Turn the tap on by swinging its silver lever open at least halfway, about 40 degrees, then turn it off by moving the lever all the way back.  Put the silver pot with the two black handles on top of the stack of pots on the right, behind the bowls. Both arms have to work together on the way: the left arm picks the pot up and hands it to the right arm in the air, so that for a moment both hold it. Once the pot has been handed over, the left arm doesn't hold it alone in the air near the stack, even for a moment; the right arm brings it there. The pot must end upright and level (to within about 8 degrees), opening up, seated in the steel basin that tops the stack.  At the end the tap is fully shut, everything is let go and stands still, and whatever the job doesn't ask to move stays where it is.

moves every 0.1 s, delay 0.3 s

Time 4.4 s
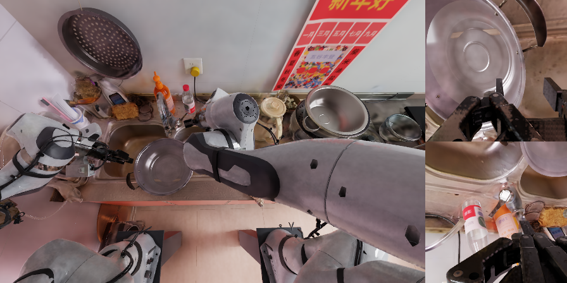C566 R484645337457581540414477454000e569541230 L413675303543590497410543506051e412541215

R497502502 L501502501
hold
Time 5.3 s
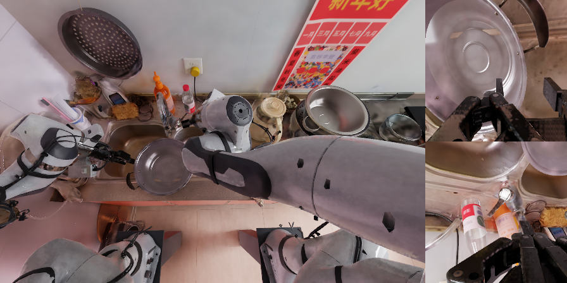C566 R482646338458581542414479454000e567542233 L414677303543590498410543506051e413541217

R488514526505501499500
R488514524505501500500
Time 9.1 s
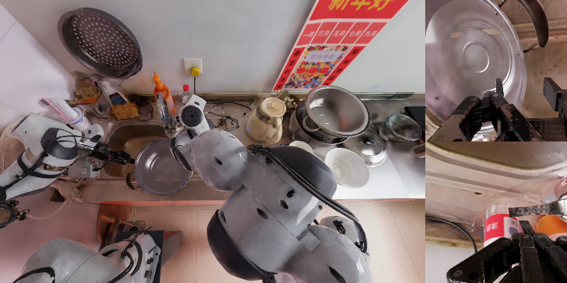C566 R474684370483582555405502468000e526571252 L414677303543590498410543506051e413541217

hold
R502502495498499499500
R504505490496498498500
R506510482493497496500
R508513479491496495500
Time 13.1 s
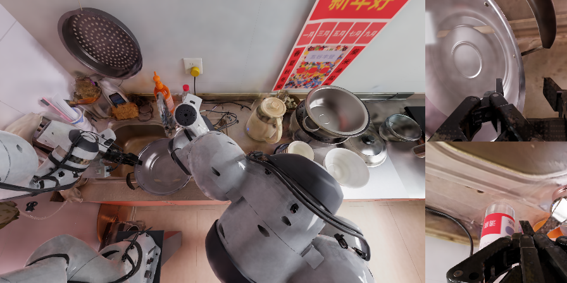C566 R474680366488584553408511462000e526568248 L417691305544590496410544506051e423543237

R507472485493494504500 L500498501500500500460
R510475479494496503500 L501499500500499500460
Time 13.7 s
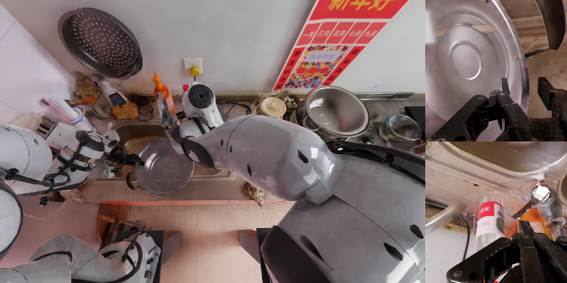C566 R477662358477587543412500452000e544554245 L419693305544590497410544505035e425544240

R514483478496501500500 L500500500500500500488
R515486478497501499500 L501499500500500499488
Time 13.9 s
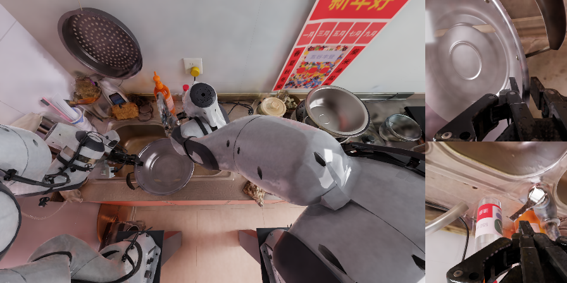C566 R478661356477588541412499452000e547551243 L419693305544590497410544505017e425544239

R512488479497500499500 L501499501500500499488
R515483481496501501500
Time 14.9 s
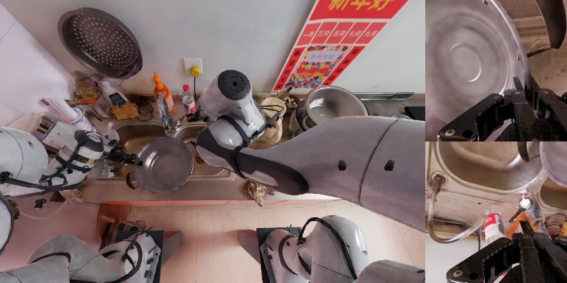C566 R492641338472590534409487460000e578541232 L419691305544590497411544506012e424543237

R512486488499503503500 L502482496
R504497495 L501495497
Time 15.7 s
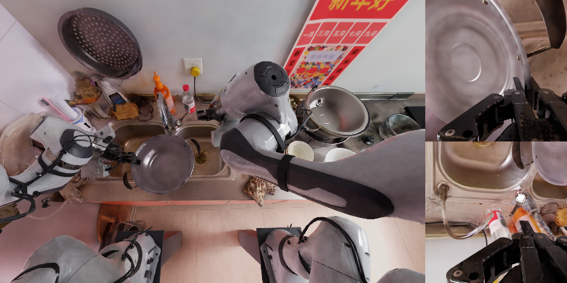C566 R500630332466588533408477468000e594541224 L421682304544590497410544505012e416541223

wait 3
R503501497499500500514 L505499500
R507501495498501501508 L510498499
R515500489496502502514 L523496498
R521500485494503502505 L532496498
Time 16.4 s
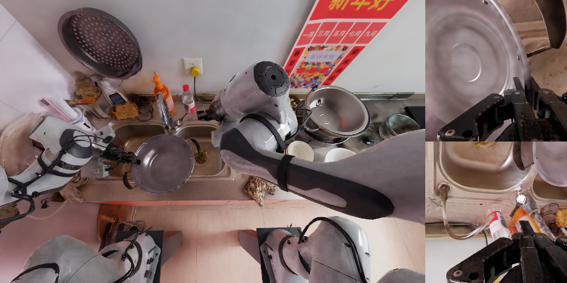C566 R500630332467588533408477468001e594541224 L421682304544590497410544505012e415541222

R524501483494503502515 L537495498
R523501484494503503508 L535495498
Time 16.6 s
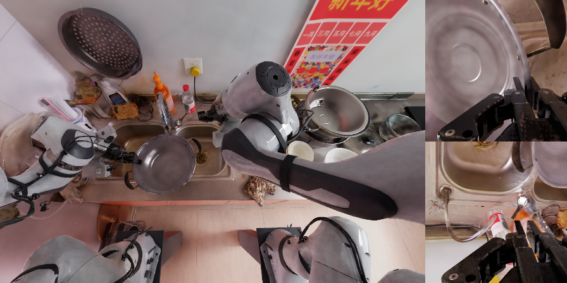C566 R502631330467589532408476470010e596541223 L424681303544590497411544505012e415541221

R521502484494503503506 L533494498
R521501483494503503508 L534494498
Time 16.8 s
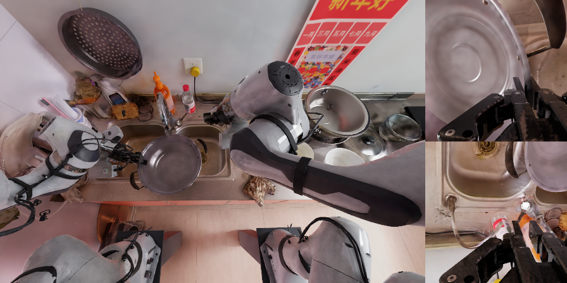C566 R507631327466590529407474473017e600542221 L431680303544590497410544506012e414541219

R522500483494503503508 L535494498
R522501483494503503506 L535494498
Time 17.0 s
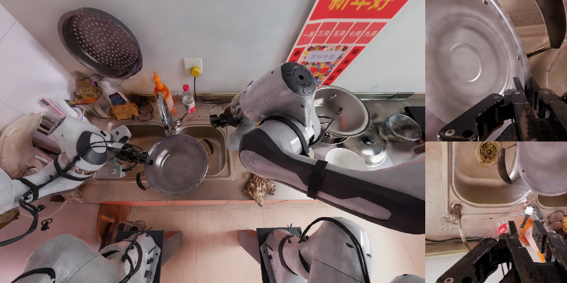C566 R511631324465590526407471477025e604543218 L438679302544590497410544506012e414541217

R523501483494503503508 L534490499
R523502483494503503508 L533487500
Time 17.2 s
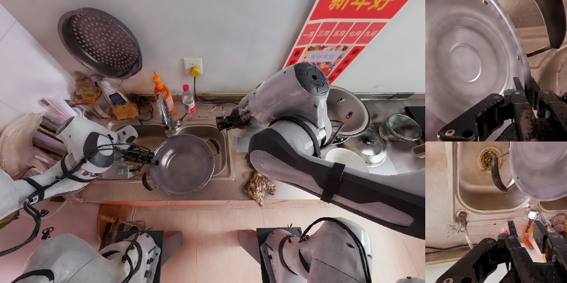C566 R516631321464591523407469480030e609545215 L444678302544590497410544506012e414541215

R521501484494503503506 L529486501
R521501484494502503508 L526482502499500500490
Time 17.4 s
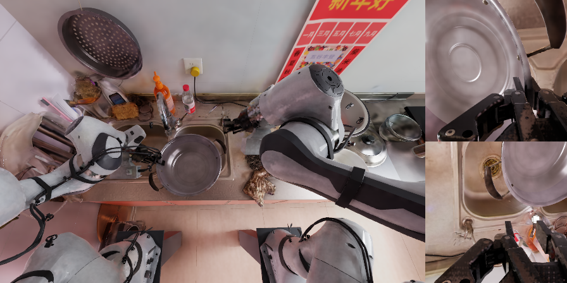C566 R521631318463591520407466484034e613547211 L452676301544590497410544506012e414541214

R521501483494502502508 L525477503
R522501484494503502507 L524474503
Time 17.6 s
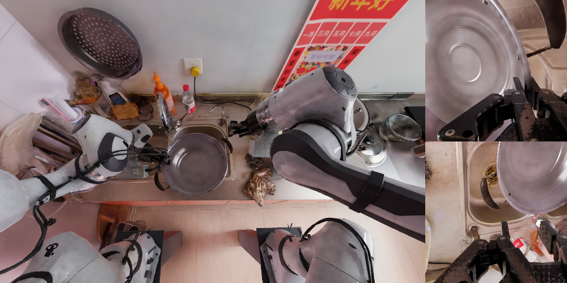C566 R526632315462591517407464488041e617549208 L458673301544590497410544506012e414541213

R521501484494503503506 L521474503
R521501484494503503506 L519474503
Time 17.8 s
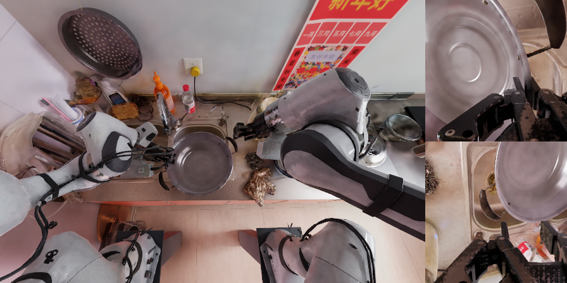C566 R530632312461591514408462491046e620551204 L463670302544590496410544505012e414541211

R520502484494503503506 L519471504
R518503485495503503500 L519470504
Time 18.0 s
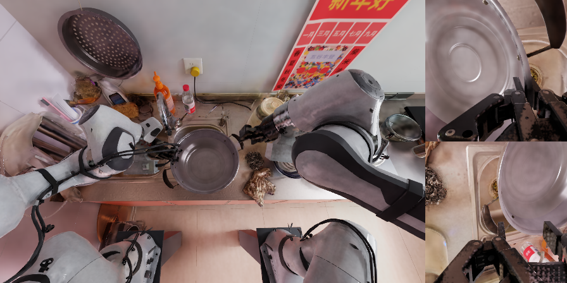C566 R535632309461591511408461495049e622553201 L468664302544590496410544505012e413541209

R515505487495502503500 L517473503
R510505490497501502500 L514479502
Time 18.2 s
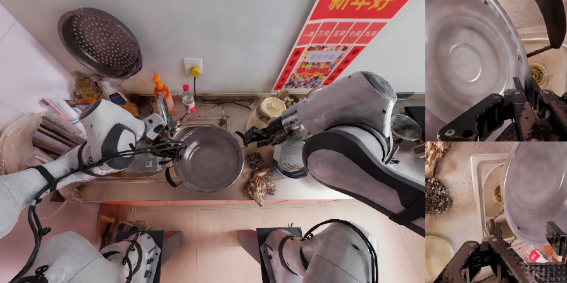C566 R540632306459591508409459499055e624555197 L472659303544590496410544505012e413542207

R505505494498501501500 L511483501
R500507495 L508486501
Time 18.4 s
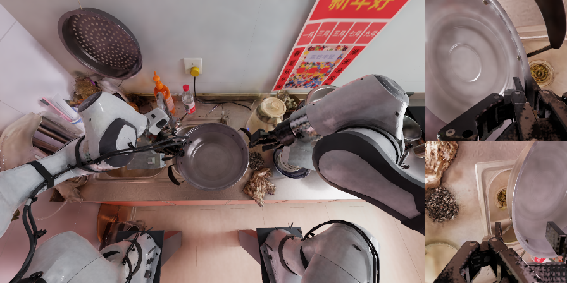C566 R544633303458591505409458503055e626558194 L476653304544590496410544505012e412542205

R499508496499500501500 L508485501
R500505498 L507488501
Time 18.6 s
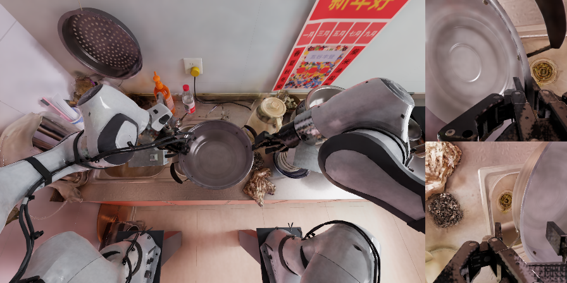C566 R546634301457590504410457504056e626559192 L478649304544590496410544505012e412542204

R499504500 L505492500
R497505500 L505493501
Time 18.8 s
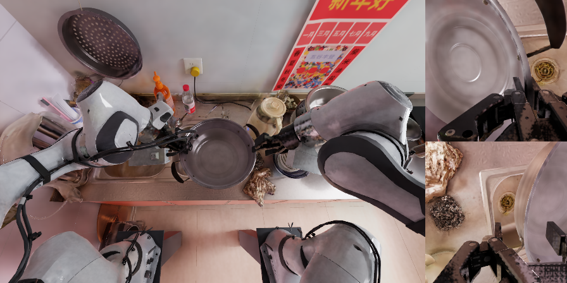C566 R546636300457590503410457505056e626559191 L480646304544590496410544505012e412542203

R496506500 L505492500
R496506500 L505492501
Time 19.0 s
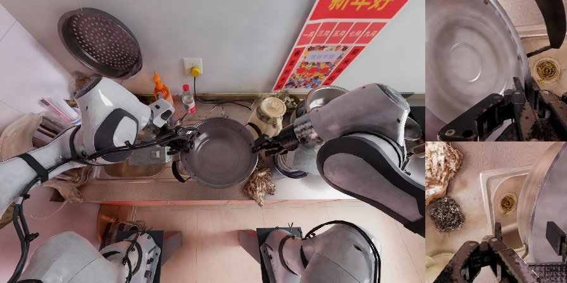C566 R546636300457590503410457505056e626559191 L481644304544590496410544505012e412542202

R497503500 L503495500
R496503500 L503495501
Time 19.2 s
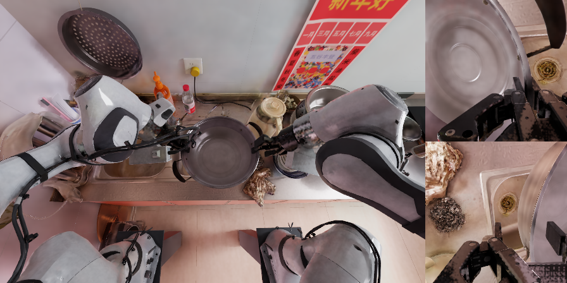C566 R546637300457590503410457505056e626559191 L481642304544590496410544505012e412542202

R496504500 L504494501
R496504500 L503495501
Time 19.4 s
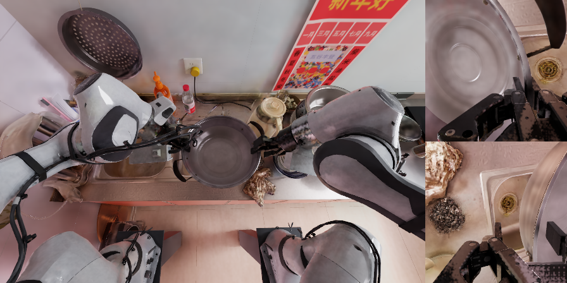C566 R546638300457590503410457505056e626559192 L482641304544590496410544505012e411542201

R498502500 L502498500
R498500501
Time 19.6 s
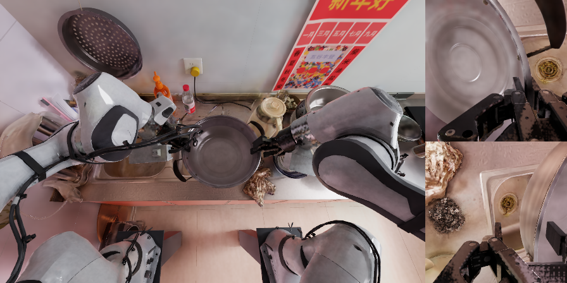C566 R545639300457590503410457505056e626558192 L482640304544590496410544505012e411542201

R498499500
R498500500
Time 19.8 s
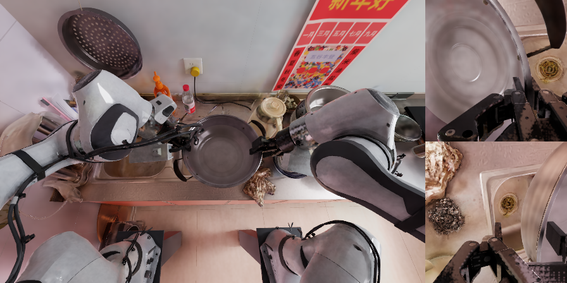C566 R545640300457590503410457505056e626558192 L483640304544590496410544505012e411543201

hold
hold
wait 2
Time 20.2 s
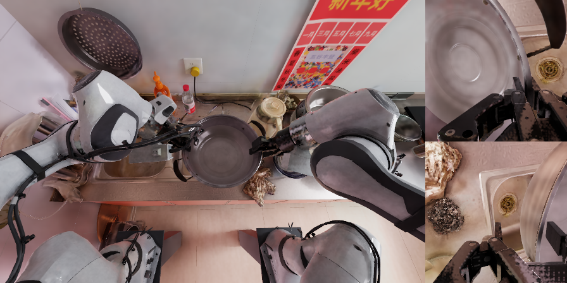C566 R545639300457590503410457505056e626558192 L483640304544590496410544505012e411543201

hold
hold
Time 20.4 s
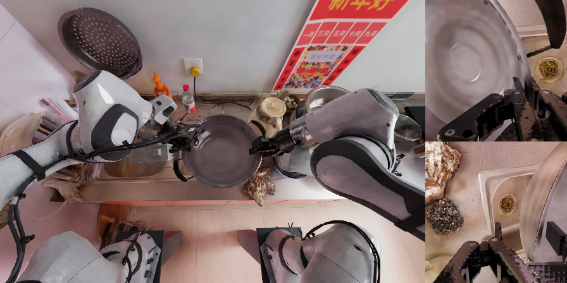C566 R544640300457590503410456505056e626558193 L483639304544590496410544505012e411543201

hold
R498498501498501500460
R495495503496501499460
R496496503497500499460
R498497501499500499460
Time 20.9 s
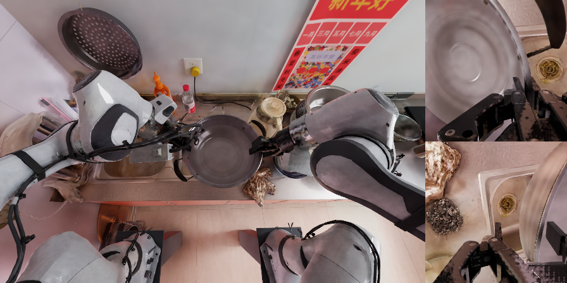C566 R544640300456590503410456505054e626558193 L483639304544590496410544505012e411543201

R501500498500500500467
R502500499500500500477
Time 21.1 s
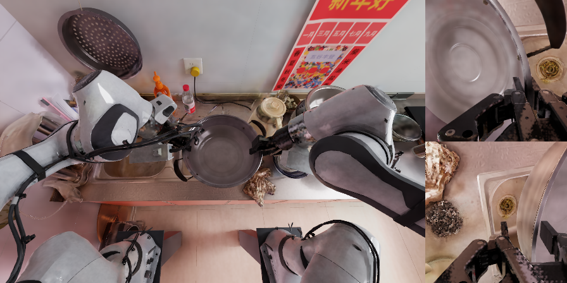C566 R543639301457590501410457507038e625557195 L483639304544590496410544505012e412542201

R501499499500500500485
R501499500500500500485
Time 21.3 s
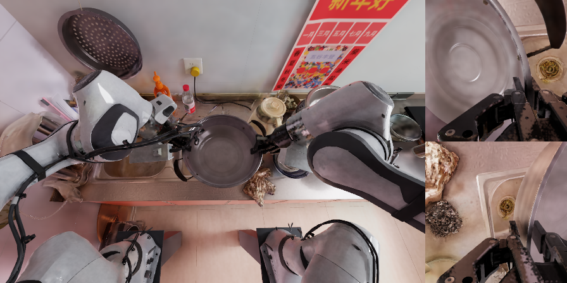C566 R543639301457590500410457507019e625556196 L483639304544590496410544505012e412542201

R501499500500500500485 L500500500500499500538
L500500500500499500538
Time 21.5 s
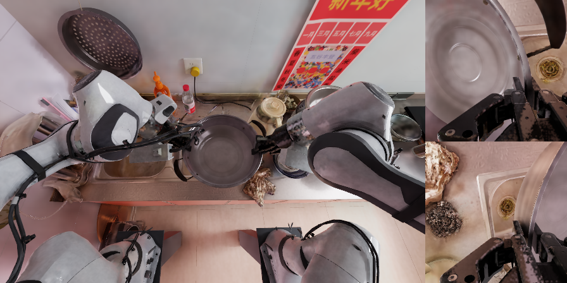C566 R543639301457590500410457507015e625556196 L483639304544590496410544505012e412542201

L499500500500500501538
R499498501 L498502498500501501528
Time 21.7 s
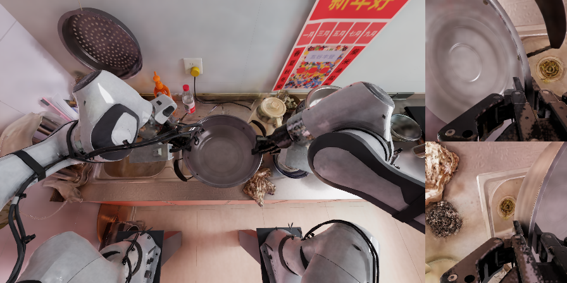C566 R543639301457590500410457507015e625556196 L483639304544590496410544505012e412542201

R499498501 L494494500500500501520
L491485501500500501511
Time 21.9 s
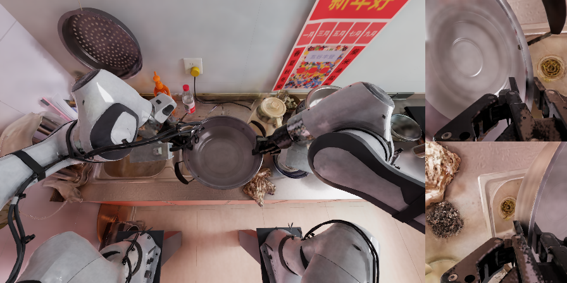C566 R543639300458591500410458507014e625556196 L483639304544589497411545505026e412542201

R503498501 L486474500
R506497501500502500490 L484468500
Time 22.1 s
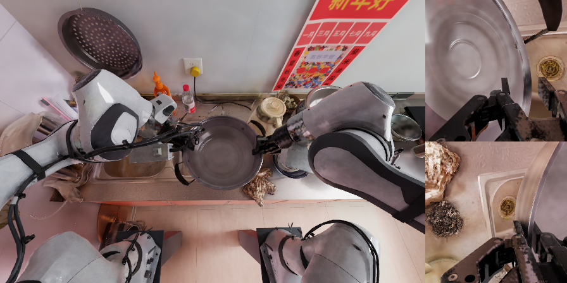C566 R543639301457591500410458507014e625556195 L483639304544590496410544505043e411543201

R508497501 L485473500
R519495503501503500490 L488479500
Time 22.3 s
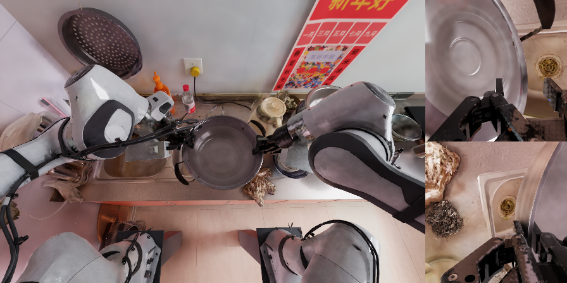C566 R544639301457590500410457507014e625556195 L481635304544590497410544505051e411543199

R528493505501505500490 L491484500
R537490506500507500490 L493488500
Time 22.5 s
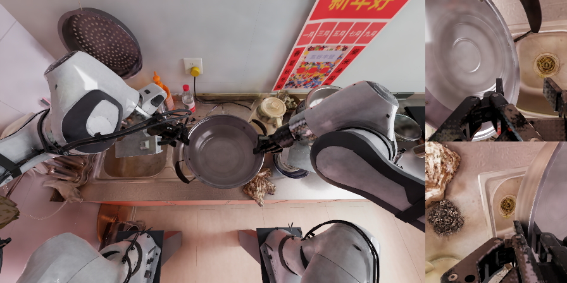C566 R545638301457590501410457509014e625557194 L478628305544590497410544505051e410544196

R536490505500506500490 L495492499
R533491506500506499490 L497496499
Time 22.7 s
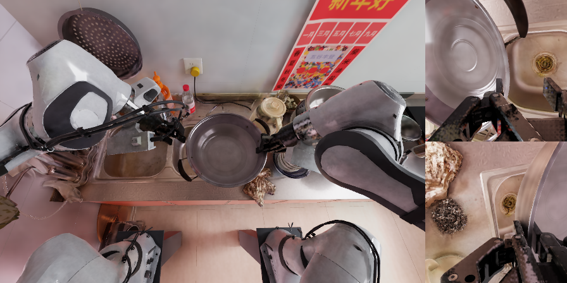C566 R549637302457590503410457511014e625558192 L476624305544590496410544505051e409544195

R534491506500506500490 L497496500
R535491505500506500490 L496494500
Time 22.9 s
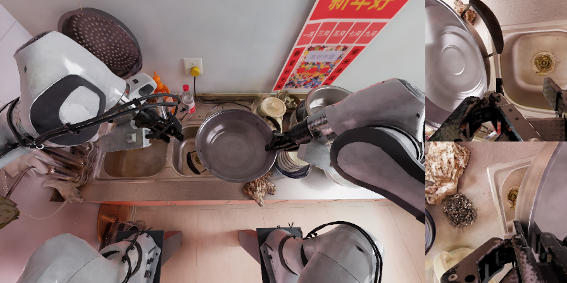C566 R556634303457590505411457516014e624559188 L475622305544590496410544505051e409545194

R535490506501506500490 L496495500
R522494504500504500490 L497497499
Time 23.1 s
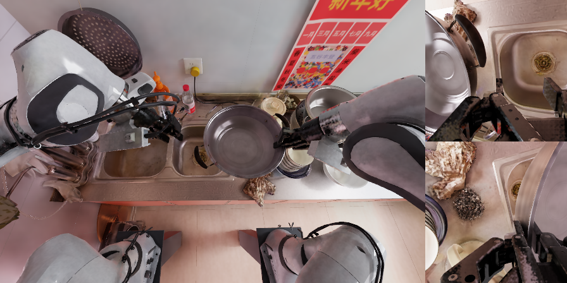C566 R563632305458590507412457520014e623560185 L474621305544590496410544505051e408545194

R522495504500504500490 L497497499
R527494506500505500490 L497496499
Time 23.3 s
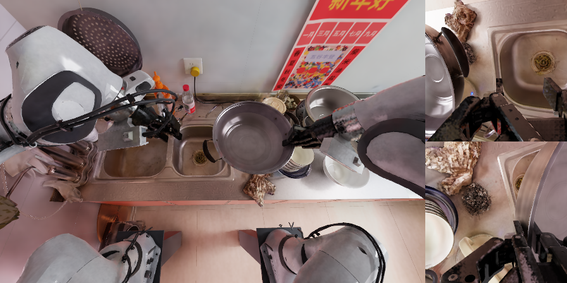C566 R570630306458590510413456524014e622561182 L474620305544590496410544505051e408545194

R538491508500507500490 L496495500
R525495504500504500490 L497497500
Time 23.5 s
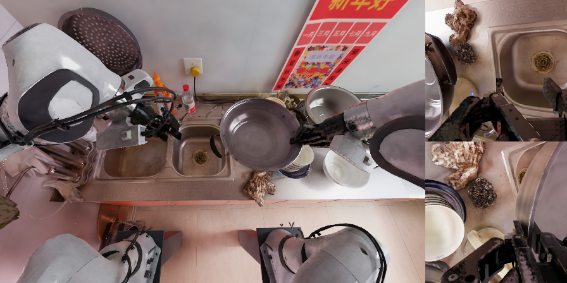C566 R575629307458590511414456526014e621561181 L473619305544590496410544505051e408545193

R522497505500504499490 L497497500
R527498508500506499490 L497496500
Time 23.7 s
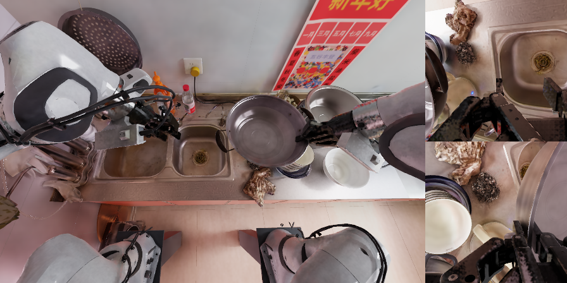C566 R581627309458590514416456531014e621561180 L473618305544590496410544505051e408545193

R538496510500508500490 L496495500
R524497506500504500490 L497497499
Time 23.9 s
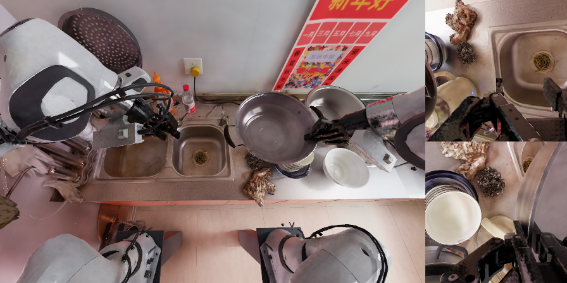C566 R586626309458590515417456533014e620561179 L473617305544590496410544505051e408545193

R521500506499503499490 L497497499
R527501510499506499490 L497496499
